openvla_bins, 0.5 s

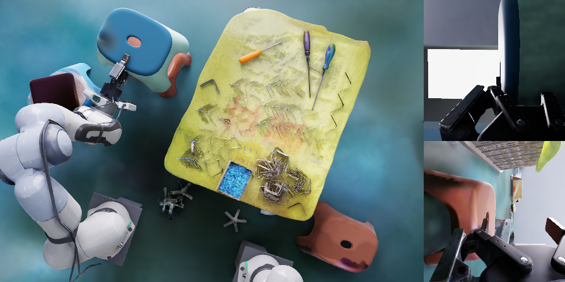R 464 611 1690, 21 -93 29, 9 -28 -96, 88. L -312 -308 1552, 45 -89 -2, 3 0 100, 46. Camera 1592, 0 0 -100

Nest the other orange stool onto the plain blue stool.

134 160 154 123 128 146 254 123 126 163 127 128 123 17
